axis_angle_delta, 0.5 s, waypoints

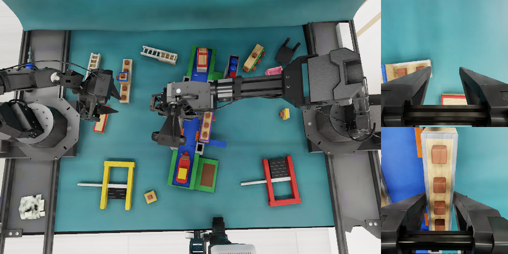R 41 43 59, 6 0 -100, 19 98 1, 31. L 67 239 73, -7 -49 -87, -99 17 -1, 38. Camera -164 7 800, 21 0 -98, -2 -100 0

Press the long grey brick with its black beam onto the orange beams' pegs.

right position: 0.0 0.0 -0.4; rotation: -0.30 0.95 0.01 0.3; gripper: 1.9
left position: 0.0 0.0 0.0; rotation: -0.80 0.21 -0.56 0.1; gripper: 3.7
